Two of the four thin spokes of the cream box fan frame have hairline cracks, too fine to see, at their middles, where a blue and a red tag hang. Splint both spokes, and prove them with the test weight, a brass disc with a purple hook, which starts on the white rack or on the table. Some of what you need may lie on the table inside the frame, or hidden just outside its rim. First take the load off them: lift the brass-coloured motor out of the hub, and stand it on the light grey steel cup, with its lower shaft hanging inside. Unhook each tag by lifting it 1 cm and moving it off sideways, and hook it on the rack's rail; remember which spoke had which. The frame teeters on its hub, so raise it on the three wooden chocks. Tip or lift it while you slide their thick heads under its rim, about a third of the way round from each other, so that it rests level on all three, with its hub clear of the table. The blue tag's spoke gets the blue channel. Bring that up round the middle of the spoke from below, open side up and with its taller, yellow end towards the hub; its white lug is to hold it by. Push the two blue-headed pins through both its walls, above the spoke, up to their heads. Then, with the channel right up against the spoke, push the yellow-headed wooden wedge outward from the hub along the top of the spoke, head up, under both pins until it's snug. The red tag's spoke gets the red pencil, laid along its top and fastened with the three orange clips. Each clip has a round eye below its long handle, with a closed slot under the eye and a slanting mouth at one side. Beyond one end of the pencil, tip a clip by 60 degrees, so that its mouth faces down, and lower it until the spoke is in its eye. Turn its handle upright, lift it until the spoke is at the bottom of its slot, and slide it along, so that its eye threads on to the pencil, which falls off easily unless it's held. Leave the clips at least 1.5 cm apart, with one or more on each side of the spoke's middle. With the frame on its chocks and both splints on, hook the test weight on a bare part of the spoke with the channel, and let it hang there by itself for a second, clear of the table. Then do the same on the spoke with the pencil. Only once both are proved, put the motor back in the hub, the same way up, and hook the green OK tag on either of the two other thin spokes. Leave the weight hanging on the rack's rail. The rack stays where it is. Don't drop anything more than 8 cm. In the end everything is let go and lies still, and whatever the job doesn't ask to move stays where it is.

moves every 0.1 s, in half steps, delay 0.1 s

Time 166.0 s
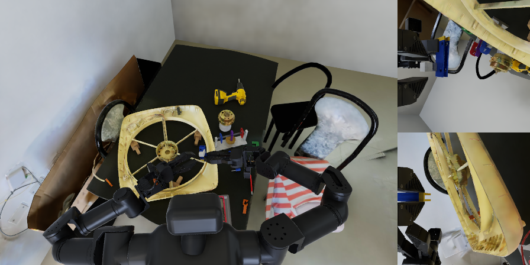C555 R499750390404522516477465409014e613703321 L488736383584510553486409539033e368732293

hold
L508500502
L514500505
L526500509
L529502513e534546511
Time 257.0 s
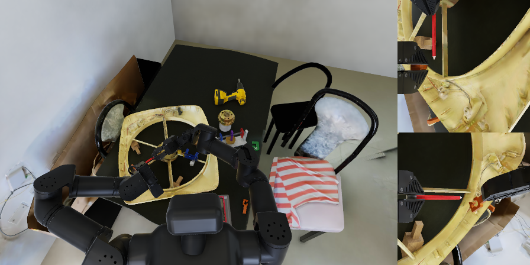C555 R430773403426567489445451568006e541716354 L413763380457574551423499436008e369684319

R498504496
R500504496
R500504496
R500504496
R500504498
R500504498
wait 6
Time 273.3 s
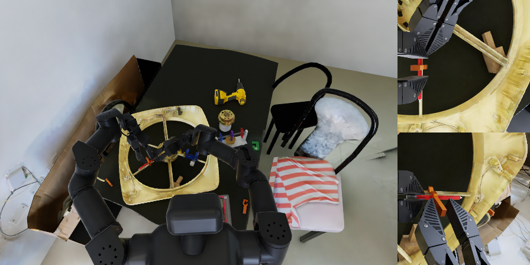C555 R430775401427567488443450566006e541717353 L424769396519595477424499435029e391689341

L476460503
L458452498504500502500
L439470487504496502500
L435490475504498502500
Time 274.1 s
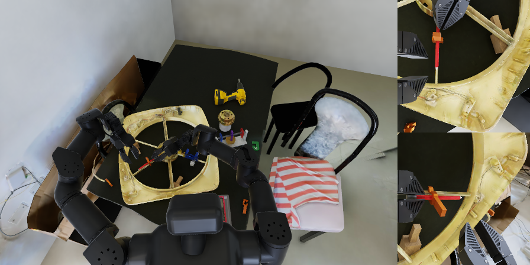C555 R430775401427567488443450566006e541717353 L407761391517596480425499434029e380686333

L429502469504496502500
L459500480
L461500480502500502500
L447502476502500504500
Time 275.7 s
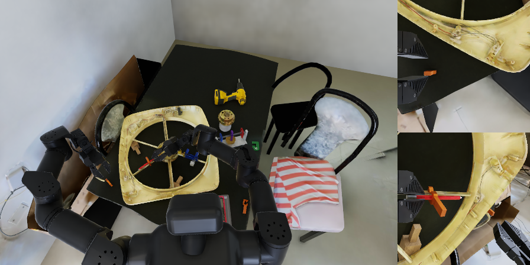C555 R430775401427567488443450566006e541717353 L372768376513598486428499430029e367689317

L488512493
L490512494
L488512493
L488512493
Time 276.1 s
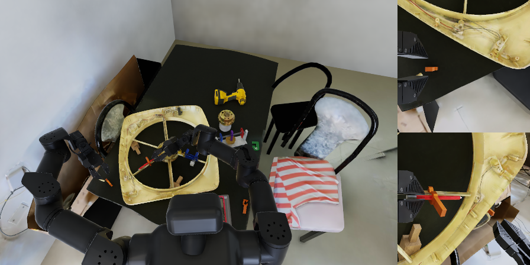C555 R430775401427567488443450566006e541717353 L370770376512598487429499430029e367690317

L492508496
L498504496
hold
hold
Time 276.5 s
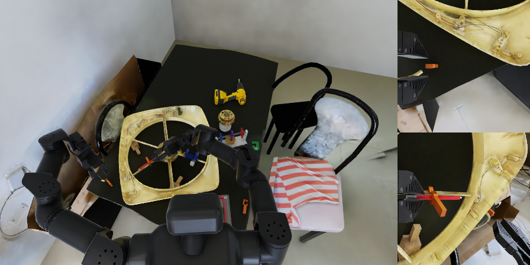C555 R430775401427567488443450566006e541717353 L369771375512598486429499430029e367691317

hold
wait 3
L500506500
L502512498
L504526496502500500500
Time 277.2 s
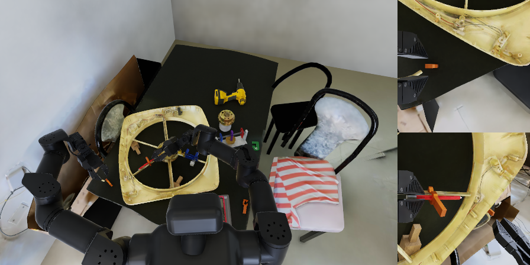C555 R430775401427567488443450566006e541717353 L369772375512598487429499430029e367691316

L506532494
L506522494
L504518496
L502518498
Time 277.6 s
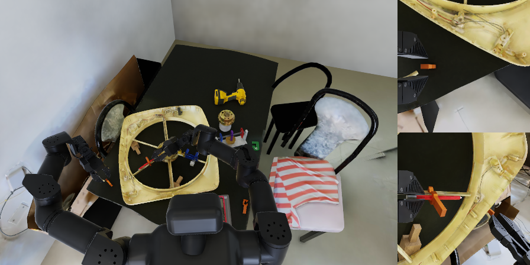C555 R430775401427567488443450566006e541717353 L370777374512599488429500430029e366692316

L504518496
L502512498
L504510498
L502514498
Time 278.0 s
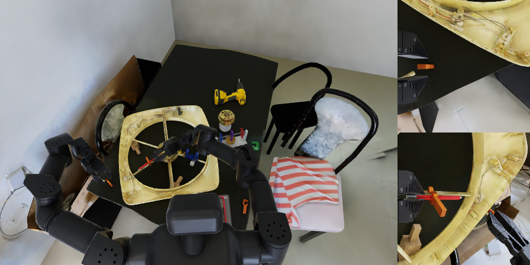C555 R430775401427567488443450566006e541717353 L371780374512598488429500430029e366693316

L502516498
L502514498
L502506498
hold
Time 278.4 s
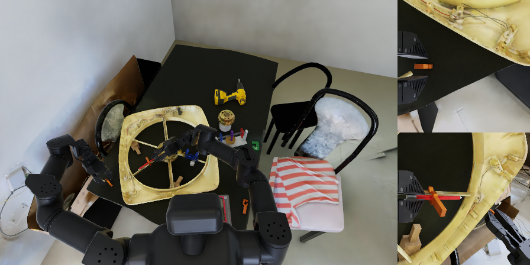C555 R430775401427567488443450566006e541717353 L371782373512598488429500430029e367693316

hold
hold
hold
L500500500500500500471
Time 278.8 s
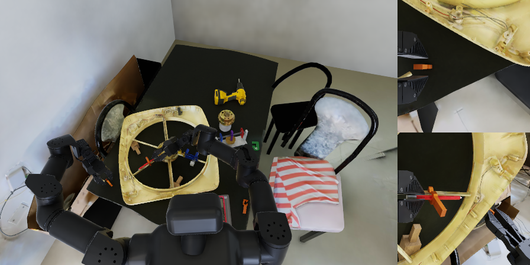C555 R430775401427567488443450566006e541717353 L371782373512598487429500430029e367693316

L500500500500500500471
L500500500500500500480
L500500500500500500493
L500500500500500500493
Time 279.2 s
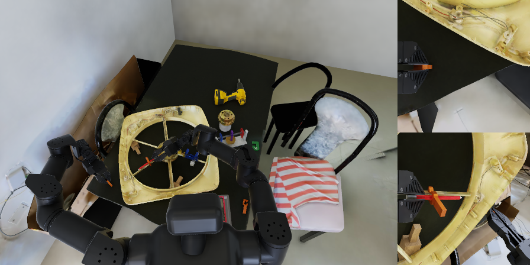C555 R430775401427567488443450566006e541717353 L371782373512598487429500430008e366693315

L500500500500500500493
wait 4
L500488500
L500474500
L506440504508500506493
L512414505515500513493
L528398509525504517493
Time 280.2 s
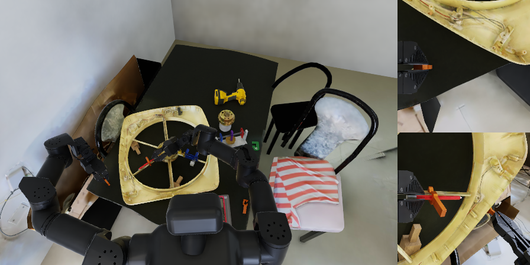C555 R430775401427567488443450566006e541717353 L370775373508599489430498429008e364691311

L536396512529506521493
L554412510531506523493
L564432511531506523493
L572454507529508523493
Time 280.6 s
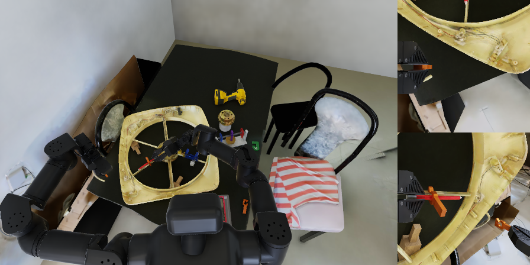C555 R430775401427567488443450566006e541717353 L378756374488599511429499430008e358690296

L574468507527508521493
L552484502515506513493
L552492502515504513493
L562494507521502519493
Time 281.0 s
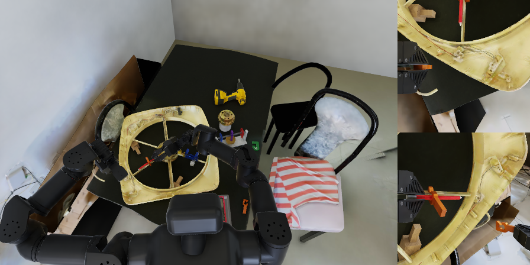C555 R430775401427567488443450566006e541717353 L388752376478594525427501432008e358691293

L560498499515506515493
L558506497515506517493
L564508503521504521493
L558512497513506515493e514496547
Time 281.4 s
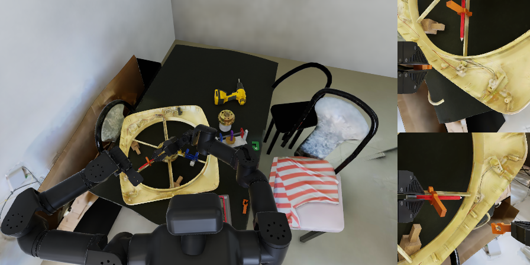C555 R430775401427567488443450566006e541717353 L401750378464584541426502433008e360689300

L552526494513504515493e521504557
L554534502519502519493
L548536494511506515493
L528542491506504510493
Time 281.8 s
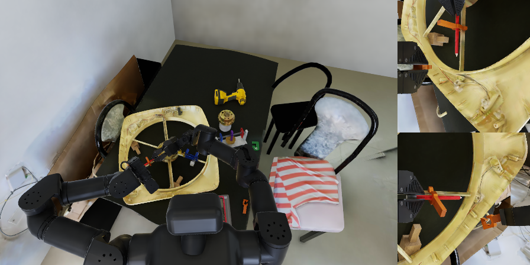C555 R430775401427567488443450566006e541717353 L410754379457574551425501434008e364688311

L516542495506502508493
L514544493502502508493
L510534494502500506493e528492541
L508526498504500504493e526484535
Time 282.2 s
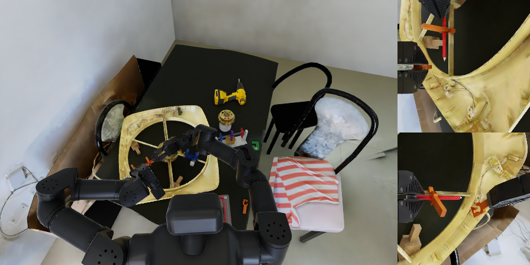C555 R430775401427567488443450566006e541717353 L414762378453569555424500435008e369690320

L502518500
L500518498
L500518498
L502518498e517484519
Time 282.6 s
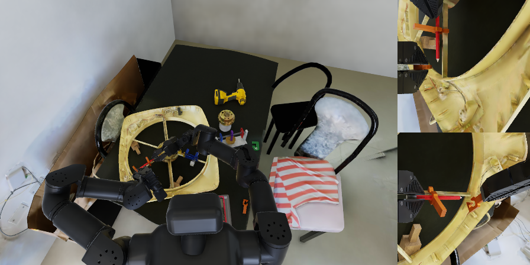C555 R430775401427567488443450566006e541717353 L414765378452568556424500435008e373688325

L502516500e521480523
L500508502
L498506500
hold
